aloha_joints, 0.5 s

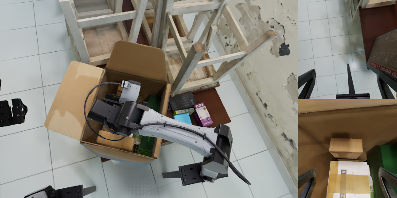R joints 61 108 101 -67 43 76, 300 -10 401, 69 -15 -70, -32 -94 -11, 98. L joints 12 78 98 -85 7 11, 274 349 493, 45 -2 -89, -1 -100 2, 98. Camera 30 25 1062, 36 -16 -92, -18 -98 11
[0.208, 1.358, 1.714, -1.480, 0.114, 0.192, 1.00, 1.059, 1.885, 1.765, -1.161, 0.749, 1.319, 1.00]

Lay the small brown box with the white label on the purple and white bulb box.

[0.208, 1.358, 1.714, -1.480, 0.114, 0.192, 1.00, 1.085, 1.940, 1.763, -1.156, 0.826, 1.397, 1.00]
